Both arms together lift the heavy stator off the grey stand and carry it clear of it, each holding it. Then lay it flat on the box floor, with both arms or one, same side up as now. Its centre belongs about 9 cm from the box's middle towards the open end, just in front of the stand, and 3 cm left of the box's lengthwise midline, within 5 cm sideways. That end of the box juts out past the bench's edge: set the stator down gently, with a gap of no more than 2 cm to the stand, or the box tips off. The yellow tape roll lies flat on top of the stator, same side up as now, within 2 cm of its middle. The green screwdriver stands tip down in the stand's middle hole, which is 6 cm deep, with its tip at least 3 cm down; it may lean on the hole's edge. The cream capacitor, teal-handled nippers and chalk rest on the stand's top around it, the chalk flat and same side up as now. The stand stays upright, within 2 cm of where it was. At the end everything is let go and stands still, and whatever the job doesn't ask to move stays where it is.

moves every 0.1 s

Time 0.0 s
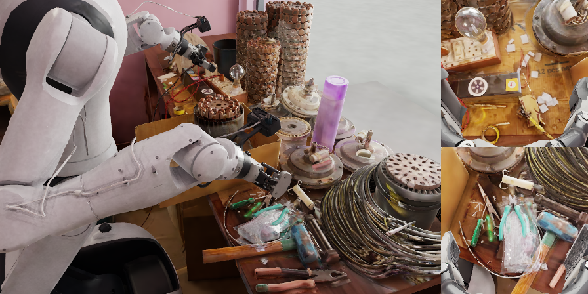C534 R528634424561559553564502423121e416607362 L489625570578557525529502404120e365611554

R499500502500499498500 L500500498500501500500
R499500504500497497500 L500500497500503500500
R496500508500494493495 L500500493500506501500
R495500511499491489495 L500499491500508501500
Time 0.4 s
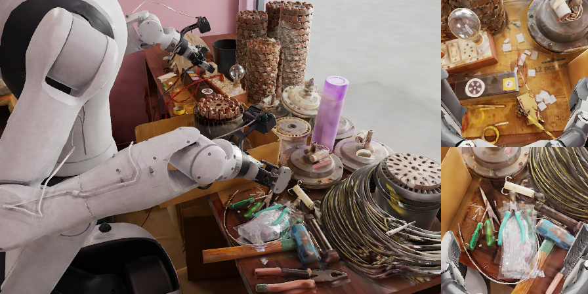C534 R528632426563553557569495428118e414607362 L490626568579558520523502403120e364610555

R492503514500489488493 L501498487501511501500
R492502515500489487495 L501498485501513500500
R492503514499489487493 L501498484501513501500
R491502515500488487495 L500499485501513501500
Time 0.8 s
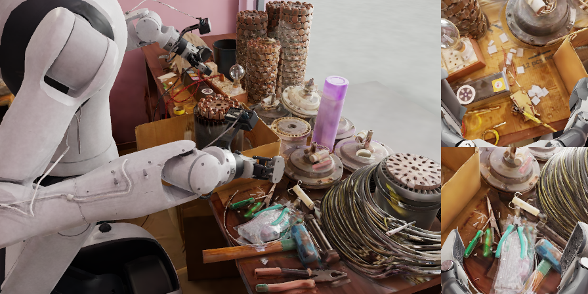C534 R525632432562540567578480441110e411606362 L490625561581559505504503400120e363608558

R492502515500488487493 L501498484501514501500
R492503515499489487495 L501499485500514501500
R492502515499489487493 L502498486500514501495
R492502515500488487500 L501499486501513501495
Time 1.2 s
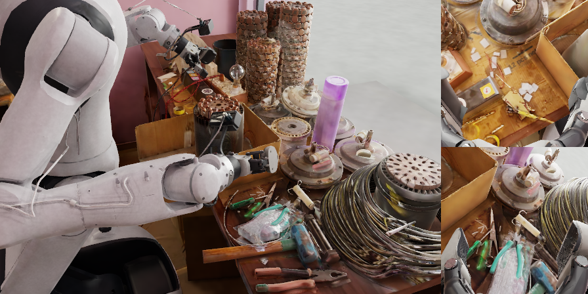C534 R521631439557528577581463454102e411605361 L491624554579560488483503402118e364605562

R492502515499488487494 L501499485501513501495
R493502515499488486500 L501499483501514502500
R493500516500488486493 L502499484501514502500
R494501515499488487495 L502499484501514501500
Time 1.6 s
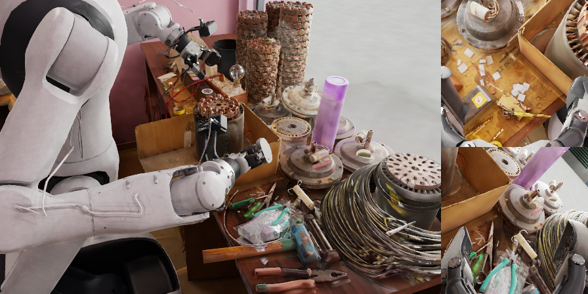C534 R518631445547518586578446468095e416604359 L491623547574561473463504407115e368603566

R494501516499488486493 L502499485501514501500
R494500516499488485495 L501499484500514501500
R493501516499488486493 L502499484500514501500
R493500515500488486495 L501499484501514502500
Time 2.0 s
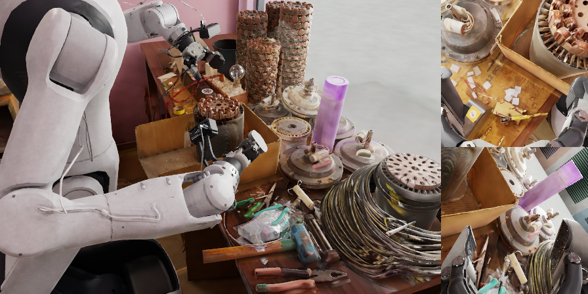C534 R515631451535509593569430481087e424605356 L491623540566563458444503417115e373602569

R494500515500488486494 L502499485501513501500
R494501515499488486500 L502498484501514501500
R494500516499488486493 L501499483500514501495
R494500516499488486495 L503498483500514501495
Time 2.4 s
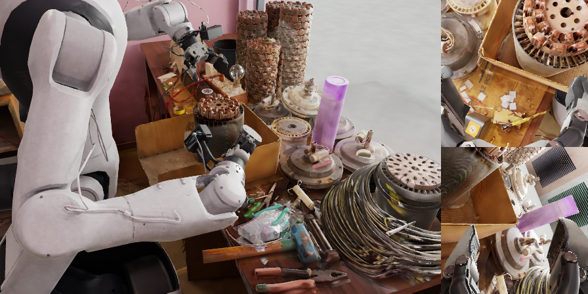C534 R512631457520504598556417493079e433606357 L492623533555564447429503430112e381600571

R494499516499488485493 L502499483500514501495
R494499515500488485495 L503498483501514501500
R494499515500488486493 L502498483501514501500e522490508
R495500515499488486495 L502498483500514501500e523488508
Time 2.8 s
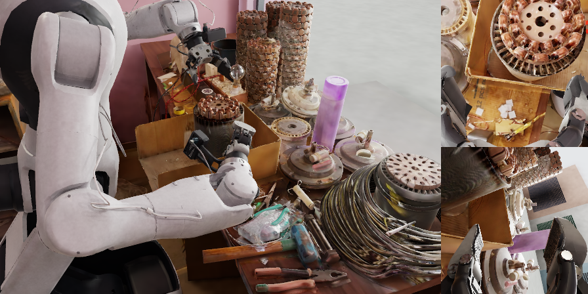C534 R509631463505502600540408500073e441607358 L492622526544565438417503444109e388599573

R495499516499488485493 L501499485501514502500
R495499516500488485495 L502499485501514502500
R495499514500488486494 L503498484500513501500
R496499512499490488500 L502499487500511500500
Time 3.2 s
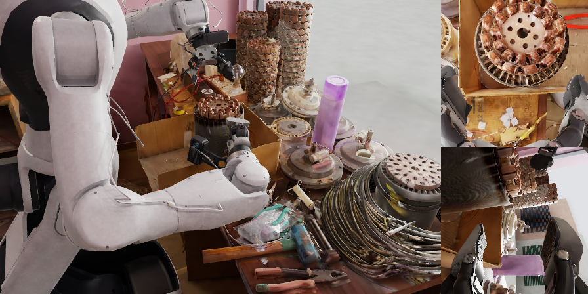C534 R505631469487504599517402506064e450609362 L493621519528566430407501464109e398595574

R497498510500493491500 L501499489501508500500e515485507
R497499508500494493500 L501499492501506501500
R498500507500495494500 L501501496501505501500
R498499507500496494500 L501501498501504501500
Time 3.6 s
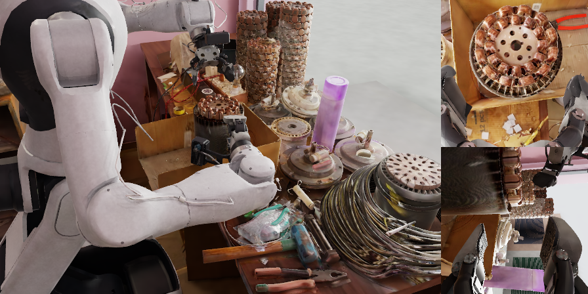C534 R504631472479506598506400507063e454610365 L493621515521566428404500472109e403587578

R498499506500496494500 L500502499502504501500
R498499504500496496500 L500501498501503500500
R499500504500497497495 L500501500501502500495
R499500505500497496495 L500501499500503501495
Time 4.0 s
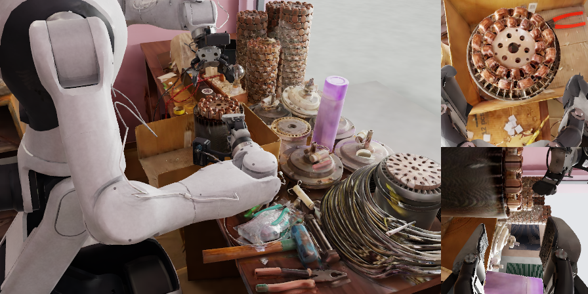C534 R503631474475507597501400508061e456610366 L493621514518566428403500476107e405581581

R499500503500498497500 Le506484505
L501502504
L500501502
hold
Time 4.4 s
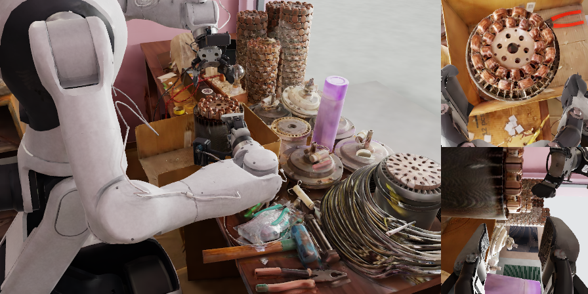C534 R503631474474508596498400508059e457611367 L493621514516567427403500478104e407576583

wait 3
R499500502 L501506499500499500500
R499500503 L501512498500498500500
R499501506 L500520496500498500500
R499501509 L501525495500498500500
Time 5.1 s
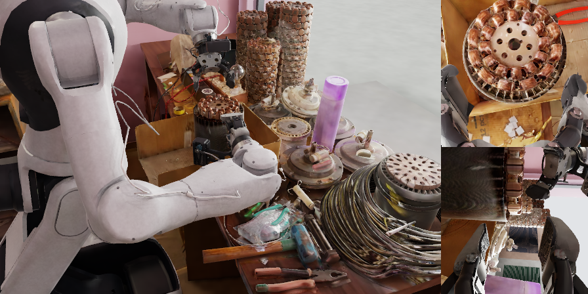C534 R503631476474508596498400508059e457611368 L494627514519567429403501475104e407578582

R497501512 L501524494e501505497
R497502514 L500520494e503500499
R496502515 L502512490
R497502515 L504505485
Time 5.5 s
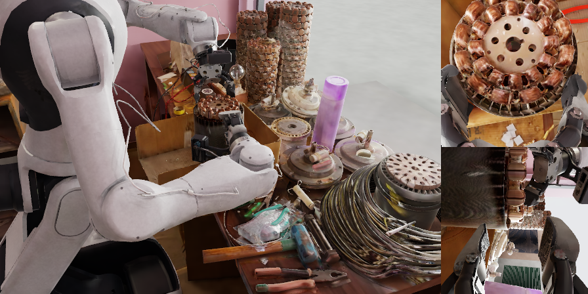C534 R501632480474508596498400508059e458613370 L494633511519567428403500474104e408580581

R498501513 L504500482
R498501511 L504500482
R499501507 L503500480e511494498
R499501505 L502501479e512493498
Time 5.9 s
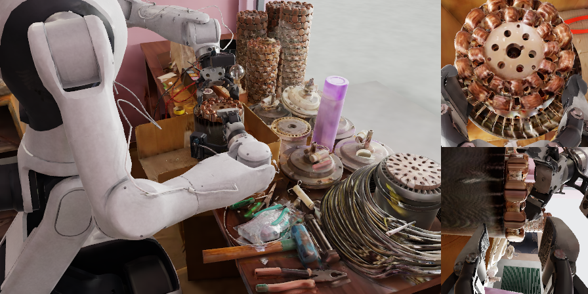C534 R500633485473508596498400508059e458614372 L497633505520567429404501473106e412579579

R501501502 L501501481
L501501482
L500501485
L499501488
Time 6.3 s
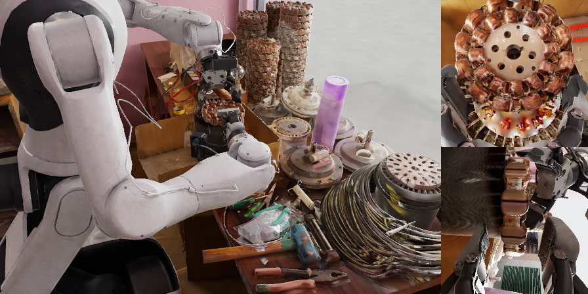C534 R500633485474508596498400508059e458614373 L498633500520567429404501474106e415579578

L499501489
L500501490e507494499
L499501491e506492500
R500500500500500501460 L498502495
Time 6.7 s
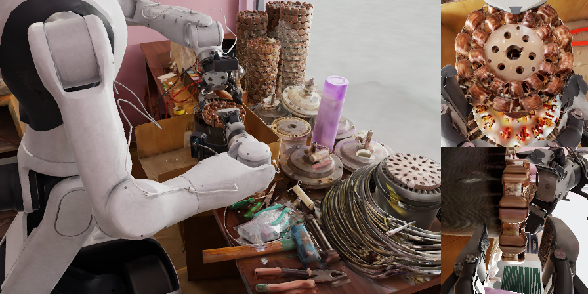C534 R500633485474508596498400508059e458614373 L499633497520567429403501474106e417577578

R500500500500500500460 L498502497
R500499500500500500460 L498502497
R500498501501500500473 L498502497
R500498501501500500474 L498502497
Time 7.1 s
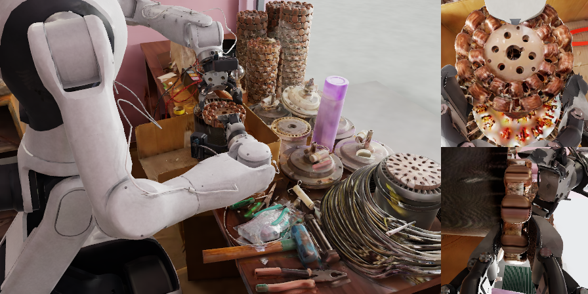C534 R500634485474508596498400508027e458614373 L499633497520567429403501474106e417577578

R500498501501500500474 L498502497
R500498501500500500474 L498502497
R500498501 L498502497
R500498500 L498502497
R500498500 L498502495500500501490
R499498501 L499502493500500501490
R499498501 L499501492499500500483
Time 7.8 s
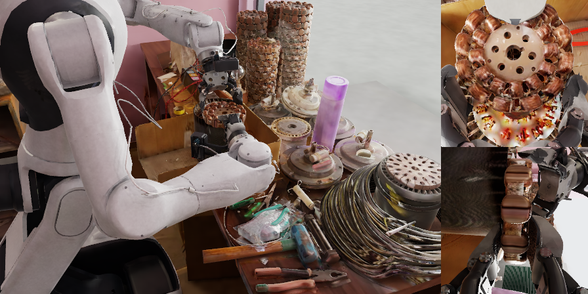C534 R501634485474509596498400509027e458614373 L499633497520568429404501473106e417577577

R499498501 L499501491499500500483
R498498501 L498502491499501501483
R498498502 L498502492e504497499
R497498502 L498502492e504497499
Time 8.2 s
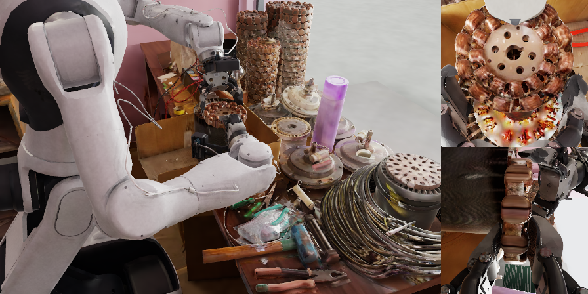C534 R501634485474509596498400509027e458614372 L500633497520568429404501473106e418576577

R497498502 L497502493
R497498502 L497502493
R496498502 L497502493
R496498502 L497502493
R497498502 L497502493
R497493502 L497497492
R496488502 L497492493
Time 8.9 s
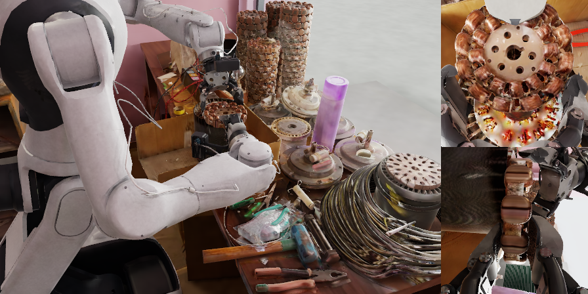C534 R501634485475510596499400510027e458614372 L499633497520568429404500473106e418576578

R494483502 L494487492
R492478502 L493482492
R482481501503499499490 L482485491
R471487500503499499490 L472490491
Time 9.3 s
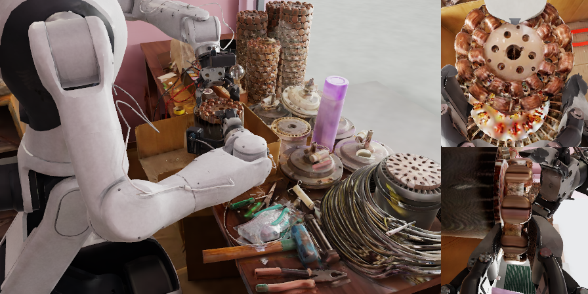C534 R498630484474511596499401511027e457613369 L497629496520569430404500473106e417574579

R464491500503499500490 L464494490
R462492500 L463495489
R462492499 L462495489
R461491499 L462495489
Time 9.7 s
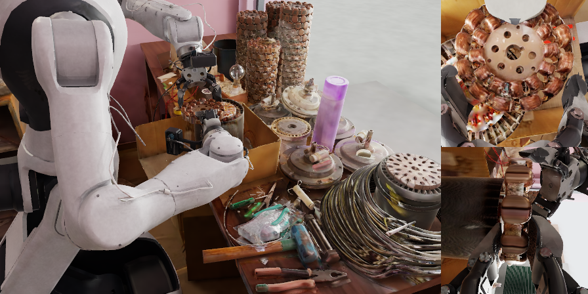C534 R485630483474510596499401510027e450610363 L483629495520569430404500473105e407573584

R461491499 L462495489
R464491500 L465495489
R475491500 L476495490
R479491501503499500490 L480494490
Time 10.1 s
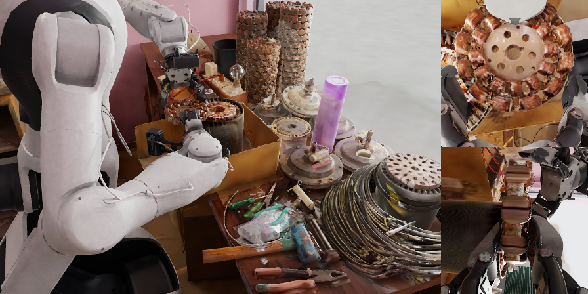C534 R474630482474510596499401511027e444607358 L472629494520569430404500473105e398571586

R480490501503499499490 L481494490
R480491501 L481495490
R483490501 L484494491
R486490501503499500490 L487494491
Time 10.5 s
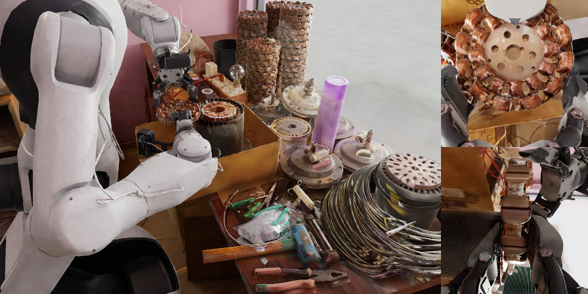C534 R467630482475510596499401510027e441605356 L465629494520569430404500473105e394571588

R490490502503499500490 L491494491
R491491502 L492495491
R491490502503499500490 L492495491
R490490502 L491495491
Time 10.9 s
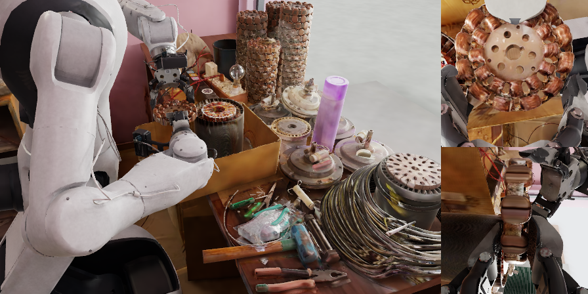C534 R465630481474510596499401511027e440604355 L463629494520569430404500473105e392570588

R490490502503499499490 L491494491
R490490502503499499490 L490494491
R491490502503499500490 L492494492
R494490502503499500490 L495495492
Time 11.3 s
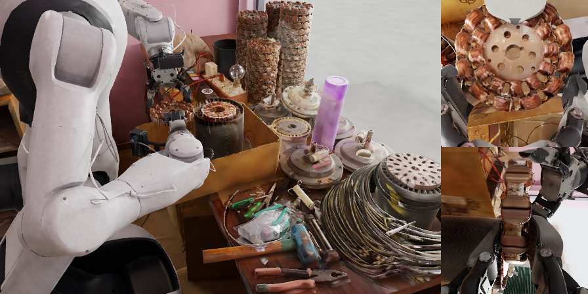C534 R463630481474510596499401511027e439604354 L461629493520569430404500473105e391570588

R496490503503499500490 L497495492
R496490503503499499490 L497495492
R496490503503499499490 L497495492
R496490503503499500490 L497495492
R496490502503499500490 L497494492
R496490502503499500490 L497494492
R496490503503499500490 L497495492
R496490502503499500490 L496494495498501499514
R497490501503499500490 L496492498498501499510
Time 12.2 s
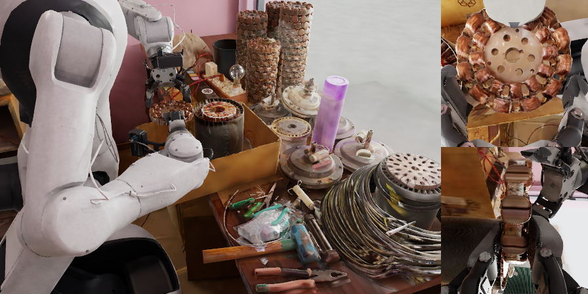C534 R463630481474510596499401510027e439604354 L461628493520568429404500473106e390570588

R498491500 L495492506499501500512
R499491499 L497494516500499500505
R499494501500500498490 L498496520502499501505
R499496503497500498490 L499499523503498502500
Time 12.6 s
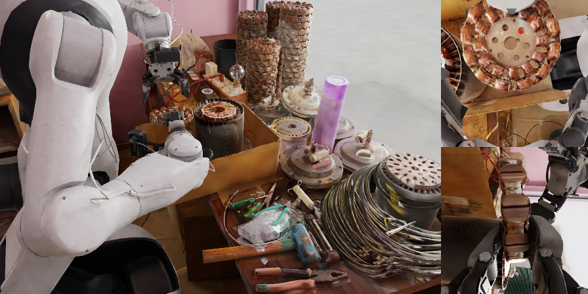C534 R463631481474513596499401513027e439603354 L458626498519569430404499474119e385566589

R498500507492499497490 L501501524504498501500
R497503511489499495490 L501503526505497501500
R497504513487499494490 L501502525505497502500
R496503513487498494490e524501504 L501502525505497502500
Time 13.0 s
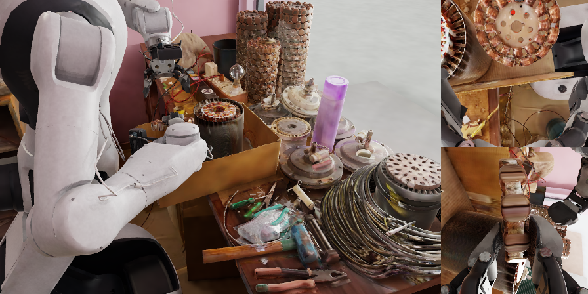C534 R462638483476535590493406535027e444604355 L458627508519574435405499470119e381563590

R496504514486498494490e529502507 L501503525505497502500
R496507514486498494490 L501504524505497502500
R496511515487498495490 L501504524505498501500
R496514516489499495490e525510519 L501505524505498502500
